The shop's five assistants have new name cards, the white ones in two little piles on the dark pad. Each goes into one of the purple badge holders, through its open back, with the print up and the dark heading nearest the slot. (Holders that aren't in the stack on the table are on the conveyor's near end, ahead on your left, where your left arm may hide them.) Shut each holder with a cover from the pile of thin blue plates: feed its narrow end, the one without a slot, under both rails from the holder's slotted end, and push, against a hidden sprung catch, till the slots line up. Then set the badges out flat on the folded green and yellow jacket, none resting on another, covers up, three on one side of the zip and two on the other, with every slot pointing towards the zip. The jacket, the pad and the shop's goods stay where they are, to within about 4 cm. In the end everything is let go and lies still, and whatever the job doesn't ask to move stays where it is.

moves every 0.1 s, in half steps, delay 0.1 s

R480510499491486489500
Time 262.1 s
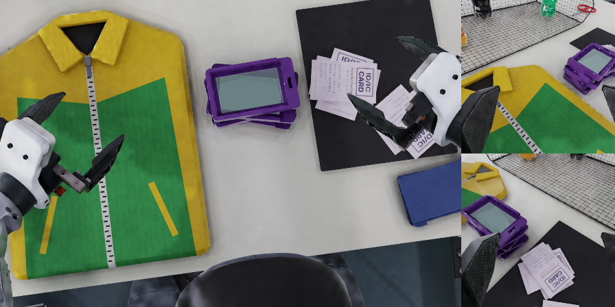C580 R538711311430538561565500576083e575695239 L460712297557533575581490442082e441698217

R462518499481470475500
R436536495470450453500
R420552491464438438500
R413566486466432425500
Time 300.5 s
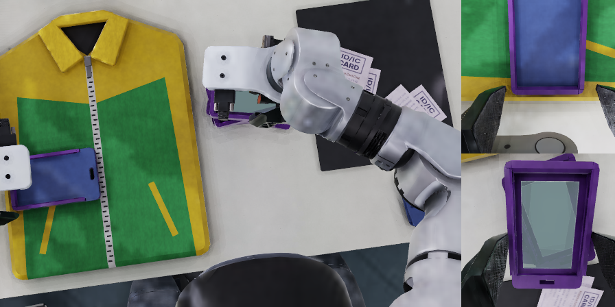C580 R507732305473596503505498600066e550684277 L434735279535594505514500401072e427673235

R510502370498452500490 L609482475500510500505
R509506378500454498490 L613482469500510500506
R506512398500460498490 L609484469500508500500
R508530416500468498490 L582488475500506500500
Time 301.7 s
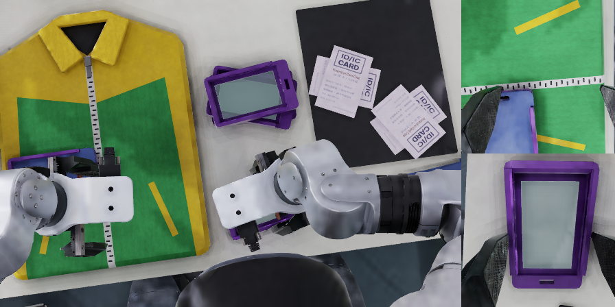C580 R510744274475597492466499594066e560691268 L462730271535594502506500400079e426670232

R503504494
R501502494
R501502494
R503502494
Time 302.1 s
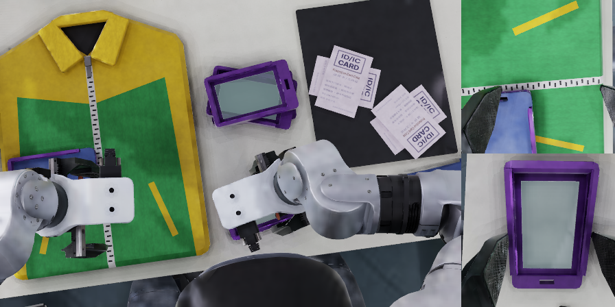C580 R510744274475597492465499594066e560691268 L462730271535594502507500400079e426670232

R503502496
R503502496
R503502496
R503502496
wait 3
R502500498500500500514
R502500498500500500514
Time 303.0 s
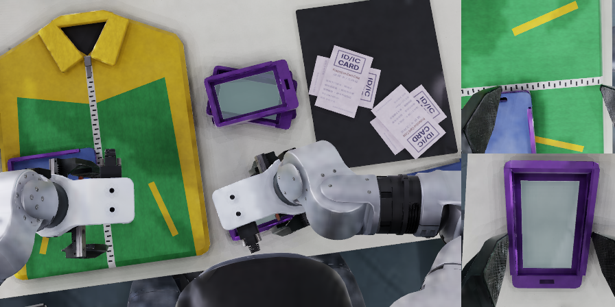C580 R510744274475597491465500594068e560691268 L462730271535594502506499400079e426670232

R500498502500500500510
R495496505
R495496505
R495496505
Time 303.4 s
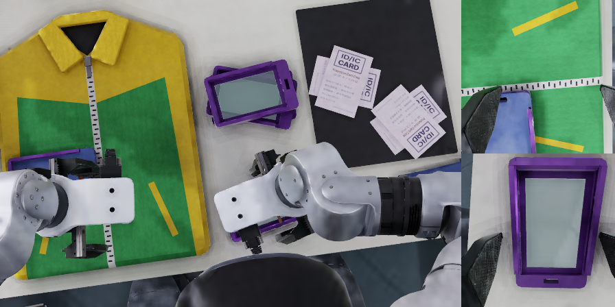C580 R511745273476597490465501594079e561691268 L462730271535594502506499400079e426670232

R495498503
R498484502
R498472502
R515472508500482500500
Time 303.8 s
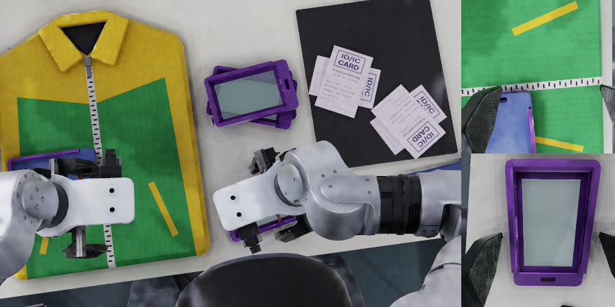C580 R510743274476597491465500594079e561690268 L462730271535594502506499400079e426670232

R532482517500464500500
R558492532500430500500
R571498538496406501500
R585500544496392499496
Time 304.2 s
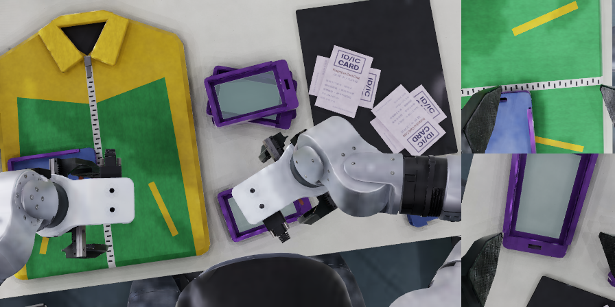C580 R517740279480597487441499581079e566683271 L462730271535594502506499400079e426670232

R587500542496388499500
R595500546496388499495
R600500548496388497500
R602498549496388497500
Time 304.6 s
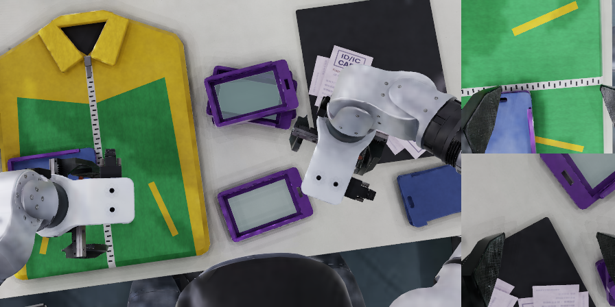C580 R531740289493597477404499526074e566676274 L462730271535594502506499400079e426670232

R606498547497390495500
R612496540495400491500
R620492535494410485500
R608490537498424484495
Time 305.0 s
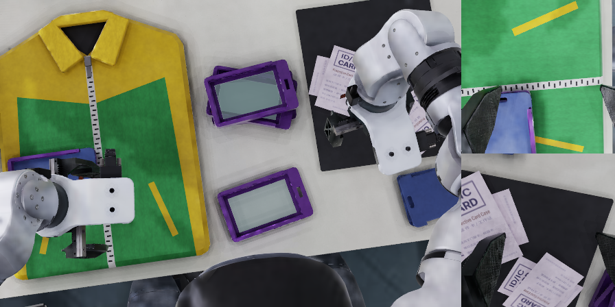C580 R544740297504597477407495463074e556674280 L462730271535594502506499400079e426670232

R588492535500434486495
R556498516499464492500
R531500506499486494500
R516498502
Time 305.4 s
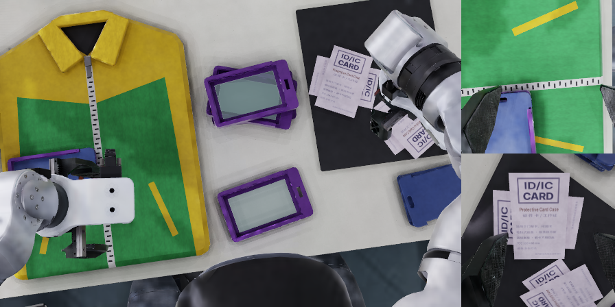C580 R555739302515597480425498434069e556668282 L462730271535594502506499400079e426670232

R513496506
R511496508
R511496508
R509496507
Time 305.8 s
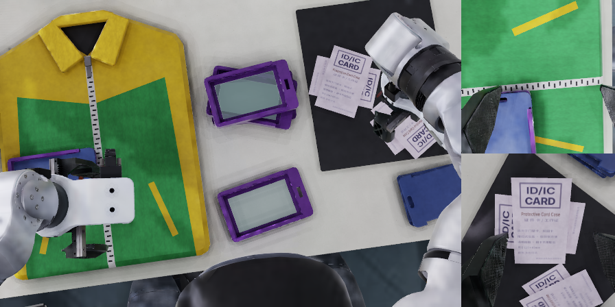C580 R555739301516597480426498433069e556668282 L462730271535594502506499400079e426670232

R505498505
R504498503
hold
hold
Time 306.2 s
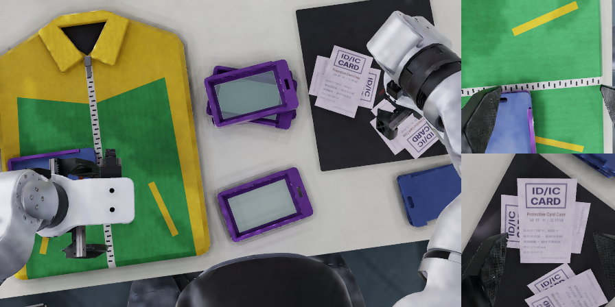C580 R556739302517597480425500433069e555668282 L462730271535594502506499400079e426670232

hold
R502510498
R504518499
R505524497500500498500
R505522497
R503518496
R502518498e485500504
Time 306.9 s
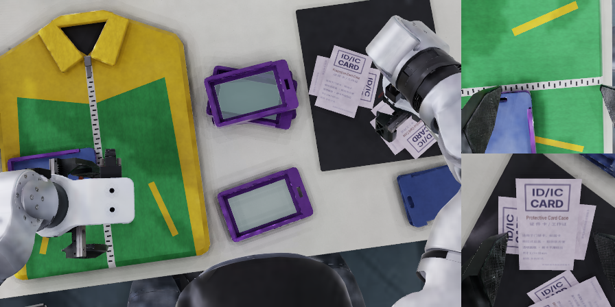C580 R557742302517597481425500433069e555670282 L462730271535594502506499400079e426670232

R502518498e483500506
R501520494
R503514494498502500472
R501508496500502500472
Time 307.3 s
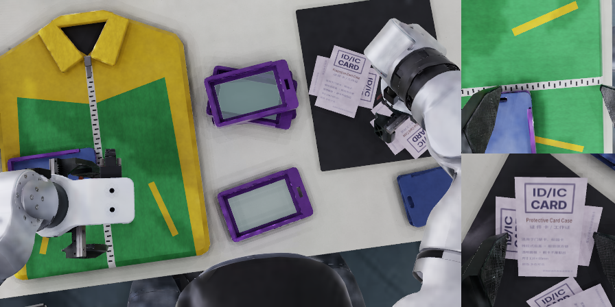C580 R557744302518596481426500433063e553670282 L462730271535594502506499400079e426670232

R503508496498500498484
R501508496500500500489
R503508494498500500489
R501506496500500500489
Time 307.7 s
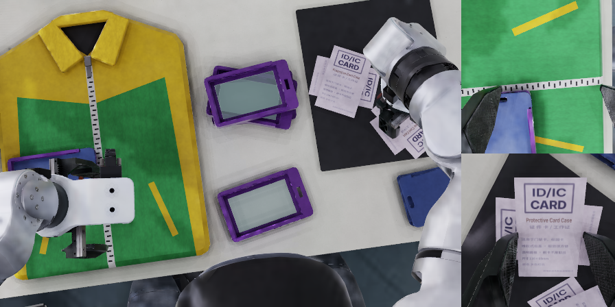C580 R557744302518596480425501434053e552670282 L462730271535594502506499400079e426670232

R501508494
R501508494
R501508496
R501508496
